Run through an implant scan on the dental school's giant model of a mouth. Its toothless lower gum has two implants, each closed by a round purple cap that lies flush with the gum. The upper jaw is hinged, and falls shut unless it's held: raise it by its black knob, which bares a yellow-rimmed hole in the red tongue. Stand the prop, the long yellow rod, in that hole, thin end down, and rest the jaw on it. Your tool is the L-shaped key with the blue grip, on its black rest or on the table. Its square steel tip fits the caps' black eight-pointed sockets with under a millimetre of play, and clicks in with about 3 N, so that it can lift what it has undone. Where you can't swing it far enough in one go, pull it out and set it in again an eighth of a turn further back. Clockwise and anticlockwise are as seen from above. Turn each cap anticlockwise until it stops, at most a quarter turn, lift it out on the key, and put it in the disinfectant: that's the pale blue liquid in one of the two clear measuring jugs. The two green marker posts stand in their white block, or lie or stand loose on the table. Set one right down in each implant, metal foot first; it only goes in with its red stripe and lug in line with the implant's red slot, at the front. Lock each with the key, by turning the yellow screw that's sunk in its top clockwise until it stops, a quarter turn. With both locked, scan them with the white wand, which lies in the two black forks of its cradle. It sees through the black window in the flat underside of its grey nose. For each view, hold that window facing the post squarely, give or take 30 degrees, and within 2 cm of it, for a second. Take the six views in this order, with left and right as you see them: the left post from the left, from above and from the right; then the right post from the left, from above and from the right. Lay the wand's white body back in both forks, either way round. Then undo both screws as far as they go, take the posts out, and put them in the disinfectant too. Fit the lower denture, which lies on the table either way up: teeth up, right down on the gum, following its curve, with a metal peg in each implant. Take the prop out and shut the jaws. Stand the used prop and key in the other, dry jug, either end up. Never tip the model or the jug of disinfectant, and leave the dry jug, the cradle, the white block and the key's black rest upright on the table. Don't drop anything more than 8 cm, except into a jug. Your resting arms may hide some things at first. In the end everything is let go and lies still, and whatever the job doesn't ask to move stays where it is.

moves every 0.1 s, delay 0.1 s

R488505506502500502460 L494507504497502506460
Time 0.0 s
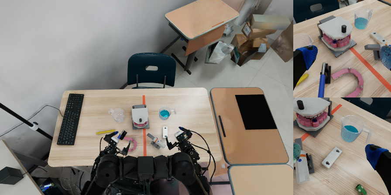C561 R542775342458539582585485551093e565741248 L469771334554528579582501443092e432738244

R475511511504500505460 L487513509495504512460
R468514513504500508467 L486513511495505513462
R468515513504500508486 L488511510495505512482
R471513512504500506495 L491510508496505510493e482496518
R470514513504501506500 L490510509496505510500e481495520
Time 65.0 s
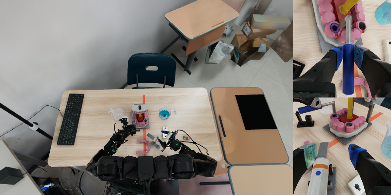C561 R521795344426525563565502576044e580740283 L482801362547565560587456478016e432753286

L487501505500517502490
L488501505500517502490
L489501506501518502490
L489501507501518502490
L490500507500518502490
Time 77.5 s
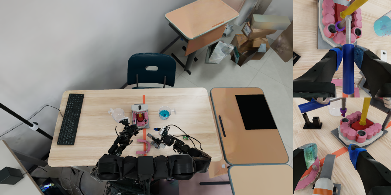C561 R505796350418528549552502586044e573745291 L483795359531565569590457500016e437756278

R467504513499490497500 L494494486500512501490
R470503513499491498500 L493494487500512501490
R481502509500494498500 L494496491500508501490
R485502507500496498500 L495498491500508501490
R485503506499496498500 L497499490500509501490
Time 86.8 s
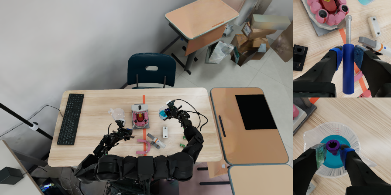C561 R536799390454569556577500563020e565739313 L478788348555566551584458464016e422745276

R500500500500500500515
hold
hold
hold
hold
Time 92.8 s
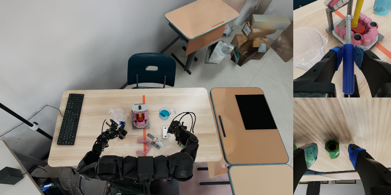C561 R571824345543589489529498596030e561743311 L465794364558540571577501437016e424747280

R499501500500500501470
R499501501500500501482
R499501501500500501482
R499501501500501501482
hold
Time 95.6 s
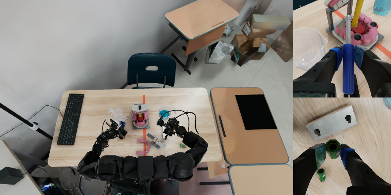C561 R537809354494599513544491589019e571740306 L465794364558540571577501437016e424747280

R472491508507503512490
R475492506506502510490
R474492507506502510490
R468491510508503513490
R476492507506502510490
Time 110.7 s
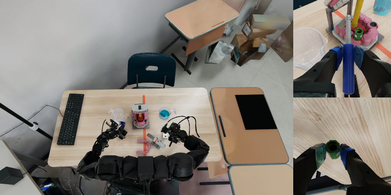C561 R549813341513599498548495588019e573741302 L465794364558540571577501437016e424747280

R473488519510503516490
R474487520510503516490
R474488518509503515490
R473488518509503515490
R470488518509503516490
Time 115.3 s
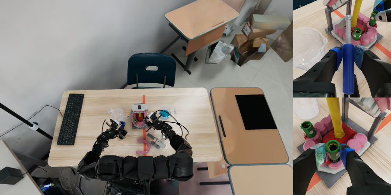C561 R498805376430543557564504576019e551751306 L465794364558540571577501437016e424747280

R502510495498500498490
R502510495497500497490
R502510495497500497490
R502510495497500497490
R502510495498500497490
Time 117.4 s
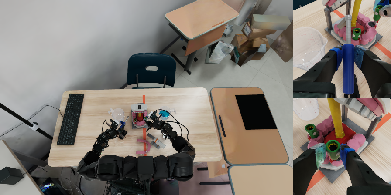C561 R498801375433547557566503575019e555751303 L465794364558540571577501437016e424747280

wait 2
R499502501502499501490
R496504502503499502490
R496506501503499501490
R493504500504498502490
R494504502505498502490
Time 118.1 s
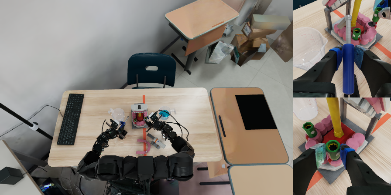C561 R498802376432542559566502575019e554752304 L465794364558540571577501437016e424747280

R496504502503499501490
R496502500
R497499501
R496498500
R496498500
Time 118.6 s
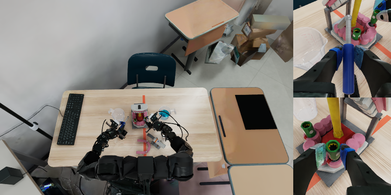C561 R498804376431541560566501575019e552752304 L465794364558540571577501437016e424747280

R496498500
R497499500
R498499500
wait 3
R500504500
R500507500
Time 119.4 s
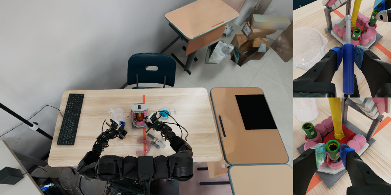C561 R497804376431540560566500576019e552752305 L465794364558540571577501437016e424747280

R500506500
R501506500
R502508500
R502509499
R502511497498499497490
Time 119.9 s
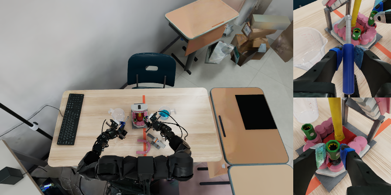C561 R497804377429537560565501576019e549752306 L465794364558540571577501437016e424747280

R502512497498499497490
R503511497498500497490
R504511496497501497490
R504511496497500496490
R504511496497500496490
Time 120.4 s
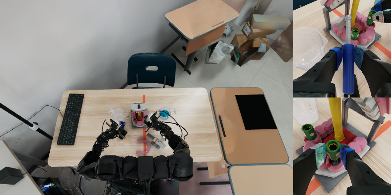C561 R496804378428536560564501576019e548751307 L465794364558540571577501437016e424747280

R504511496497501496490
R504511496497501496490
R504511495497501496490
R504511495497500497490
R504511495497500497490
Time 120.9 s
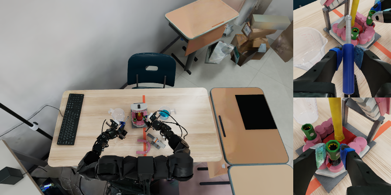C561 R496804378429537560565500576019e548751307 L465794364558540571577501437016e424747280

R505511495497500497490
R504511495497500497490
R504511495497500497490
R504511495497500496490
R504511495497500496490
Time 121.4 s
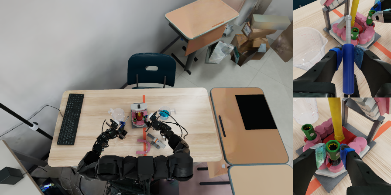C561 R496804378428536560564501576019e548751307 L465794364558540571577501437016e424747280

R505506495497501497490
R505501496497501497490
R505497495498501498490
R506495497
R504497497
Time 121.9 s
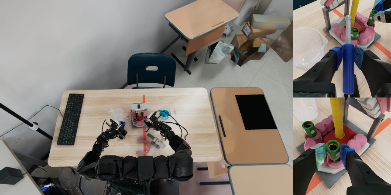C561 R497804377430540559565500576019e550751306 L465794364558540571577501437016e424747280

R503499499
R503501500
R504501500
R504501500
R504501500
R502501500
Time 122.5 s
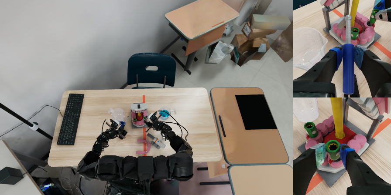C561 R497803376430540559565500576019e552752305 L465794364558540571577501437016e424747280

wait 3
R498500501500500501490
R496499504501498502490
R496499504
R496499503
R496499500
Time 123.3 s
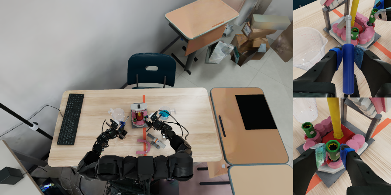C561 R498804377430539559565501576019e551751306 L465794364558540571577501437016e424747280

R496499500
R496499500
R496499500
R497498500
R498499500
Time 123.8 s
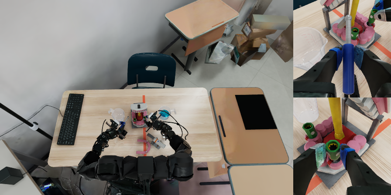C561 R497803377429539559564501576019e550751306 L465794364558540571577501437016e424747280

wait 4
R500500501
R501501501
R501505501
R501508500
R500507499
R501506499
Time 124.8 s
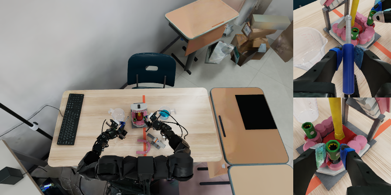C561 R497804377428538559564502577019e548751308 L465794364558540571577501437016e424747280

R500509499
R500511498
R501513497498500497490
R502510497498500497490
R503510496498500497490
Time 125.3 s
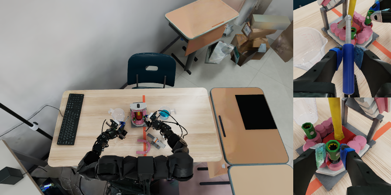C561 R496805379428535560564501577019e546751309 L465794364558540571577501437016e424747280

R503510495498500497490
R503510495497500497490
R503510495497500496490
R503510495497500496490
R503510495497500497490
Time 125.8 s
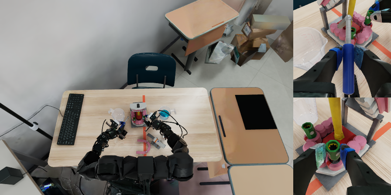C561 R496805379428535560564501577019e545751309 L465794364558540571577501437016e424747280

R504510495497500498490
R504510495498500498490
R503507497
R503506497
R502505497
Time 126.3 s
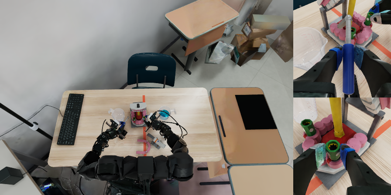C561 R496806378429536560564500577019e546751309 L465794364558540571577501437016e424747280

R502504497
R502504497
R502499498
R502495498499501499490
R502490499
R501486501
R500487503501500503490
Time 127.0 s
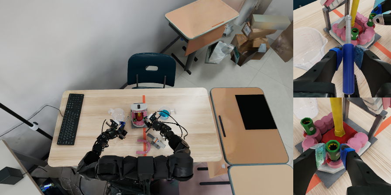C561 R497806376430541558564500577019e549751307 L465794364558540571577501437016e424747280

R500489505502501503490
R499490506502501503490
R499491506502501503490
R499491506502501503490
R498490506502501503490
R498491505502501503490
R500494504
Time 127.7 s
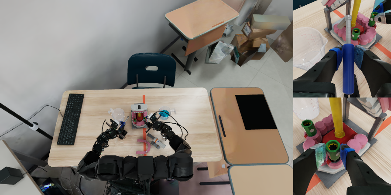C561 R497805376429540558564501577019e550751306 L465794364558540571577501437016e424747280

R500496503
hold
hold
R501498499501501500490
R502498497501502500490
R501499497
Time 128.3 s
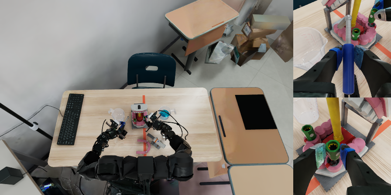C561 R497802377430537560565500576019e551751306 L465794364558540571577501437016e424747280

R500502497
hold
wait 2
R499501499
R498502499500499500490
R497505499
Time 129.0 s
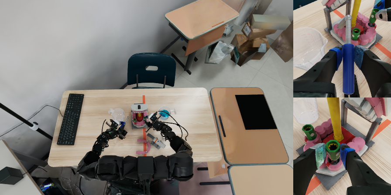C561 R497803377430538561566501576019e551752305 L465794364558540571577501437016e424747280

R498508499
R496506499
R497505499
R498507499
R498505499
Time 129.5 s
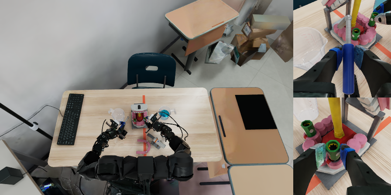C561 R497806376430537560565502576019e549752306 L465794364558540571577501437016e424747280

R498504500
R498504500
R498504499
R498502499
R498501500
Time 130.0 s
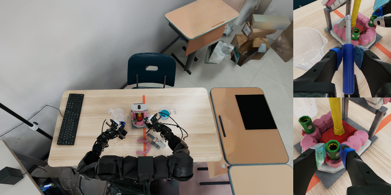C561 R497808376430538560566502575019e547752307 L465794364558540571577501437016e424747280

R498500500
R498500499
R498500499
hold
R499501499500499499516
R499500499500499499516
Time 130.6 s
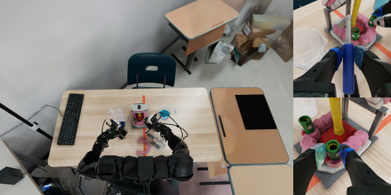C561 R497808376429538560565501576020e547752307 L465794364558540571577501437016e424747280

R499500500500500500514
R499499500
R501500500
hold
hold
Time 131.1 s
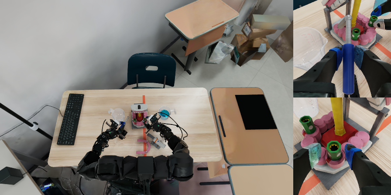C561 R497808376429538560565501576034e548752306 L465794364558540571577501437016e424747280

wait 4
R509496493 L505498500496494497490
R518492486 L509497501492488494490
R525490484500501501511 L516496499491486492490
R524487486501500503511 L516497497490485493490
R526484491504500505507 L516497496490485493490
R531485493505500506500 L517496497490485492490
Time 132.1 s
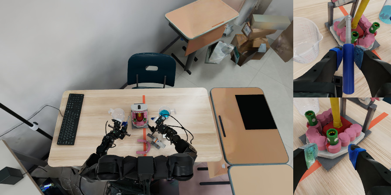C561 R508802370428533561565501576044e560751300 L470794364544547577590484459016e428750277

R534488493505500506500 L516497497490485492490
R533489493504500505500 L516497498491486493490
R522495495502500502500 L511498498494491495490
R510501497 L512498498494491494490
L513499497491487494490
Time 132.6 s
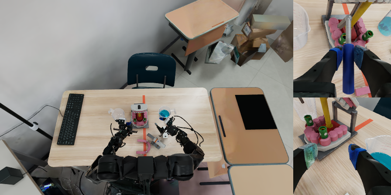C561 R520797369426525563565501576044e566749297 L475793364531554578594471483016e435755276

L518497497490485492490
L517496498490485493490
L515500500492488494490
L512501504495492496490e525508502
L508503505496494497490e524507501
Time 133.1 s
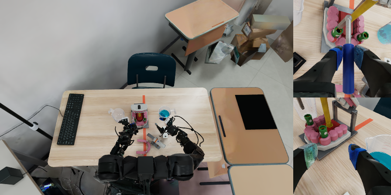C561 R519797368426525562565501576044e566749297 L483793363521563575591460508016e444759276

L505505504495493497490
L502504502497496498490
L499502502500503499490
L495503502500508500490
Re503497504 L492504502500509501490e493498500
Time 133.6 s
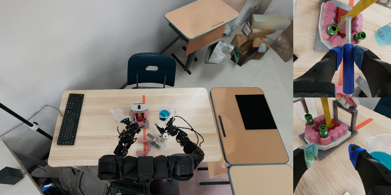C561 R519798368426525562564501576044e566749297 L484795363522566572590457512016e449760277

Re503497504 L493502503501505501490e498500499
L496500501
R504498504
R502499502
hold
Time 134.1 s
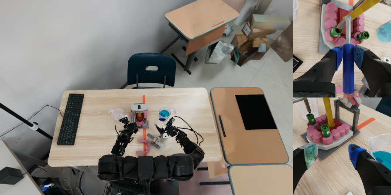C561 R519798368425525562564502577044e567748297 L482796364525565571590458507016e448760277

hold
hold
hold
hold
L501501499
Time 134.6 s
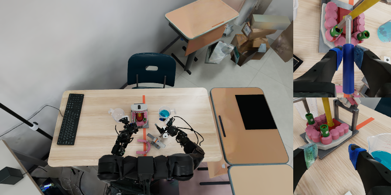C561 R519798368426525562564502577044e567748297 L482796364525566571591458507016e448760277

L501502497500501501490
L501502498
L501502499499500500490
L500503500
L500504500
L500505501
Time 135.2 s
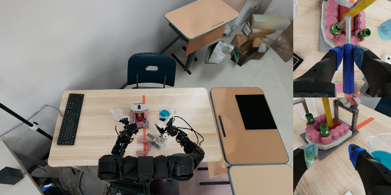C561 R519798368426525562564502577044e567748297 L482797363525566571591459506016e448760276

L501505501
L499505500
L498505499
L499505499
L501505500
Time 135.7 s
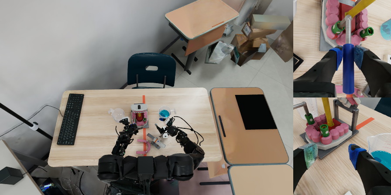C561 R519798368426525562564502577044e567748297 L482799363526565571591459505016e448760276

L500504500
L500502500
L499502499
L499503499
L499502499
L500502499
L500502499
L499502499
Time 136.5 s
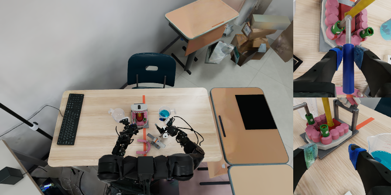C561 R519798368426525562564502577044e567748297 L482800363526565571591459505016e448760276

hold
hold
hold
L497499502501507500490
L493498503501514500490
L491499502500519501490
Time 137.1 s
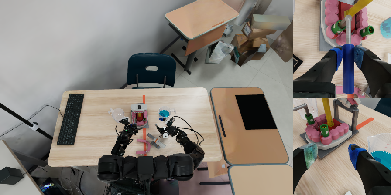C561 R519798368426525562564502577044e567748297 L481800363532565568591458498016e446759278

L490499503500519502490
L491499502501520501490
L492499502501521501490
L492500503501521501490
L492500504500520501490
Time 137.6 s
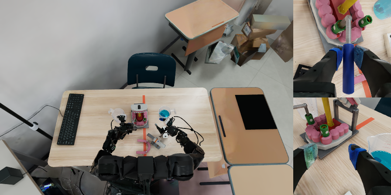C561 R519798368426525562564502577044e567748297 L478800364553566554585458467016e437755285

L492499504500520501490
L492499504501521501490
L493499505501521502490
L494499506501520502490
L495499505501519504490
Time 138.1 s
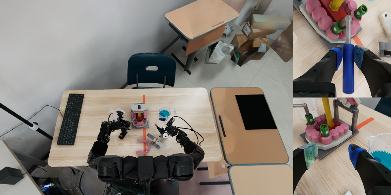C561 R519798368426525562564502577044e567748297 L475800365568566532569459440016e433751296

L495499505501517506490
L498498503501506503490
L499499500501497500490
L501500499501492497490e487494494
L501500497501491496490e487494492
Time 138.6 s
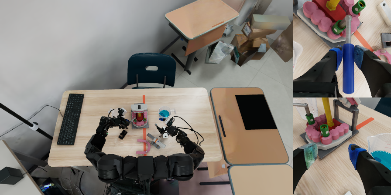C561 R519798368426525562564502577044e567748297 L474800366569567529566459437016e430745302

L502499499501495499490
L505496501
L504494502
L503492502
L502490501
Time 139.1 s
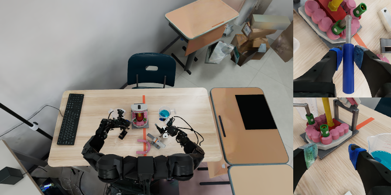C561 R519798368426525562564502577044e567748297 L475800366567567531569459440016e428744301

L501488501
L501484501
L499483500
L500489498501495499490
L504495497501488499490
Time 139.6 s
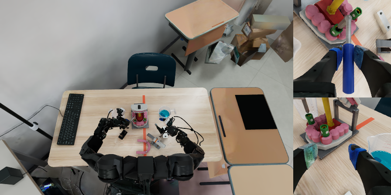C561 R519798368426525562564502577044e567748297 L474795366566567534571459443016e425743298

L508499493501485499490
L509499492501485499490
L510497494501484499490
L511497494501484499490
L512496495502484498490
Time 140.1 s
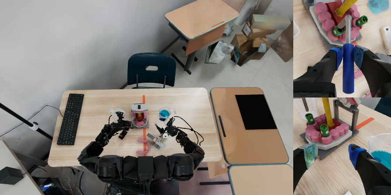C561 R519798368426525562564502577044e567748297 L476795365553568551584459465016e424745292

L513496495502484498490e511514484
L513497496501484498490e514515486
L513496497501483497490
L511496499502483498490
L512495499502483499490
